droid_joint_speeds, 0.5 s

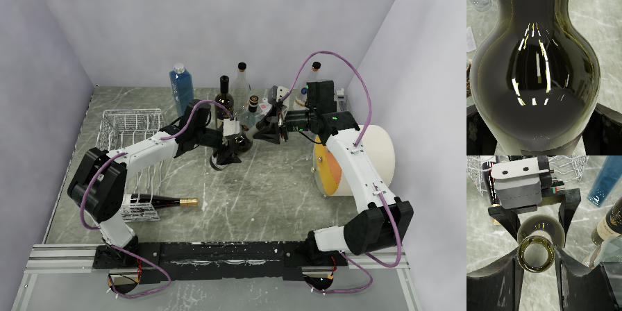R joints 12 78 78 -41 -63 -40, 283 -97 298, 15 94 -30, 99 -14 4, 28. L joints -37 98 68 -4 48 32, 298 -52 175, 2 -93 -37, -100 2 -9, 72. Camera -189 1 931, 52 -4 -85, -1 -100 4

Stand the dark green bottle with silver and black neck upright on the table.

[0.11, 0.13, 0.23, -0.04, 0.21, 0.00, 1.00, 0.01, 0.42, -0.21, 1.58, 0.15, -0.80, 0.65]
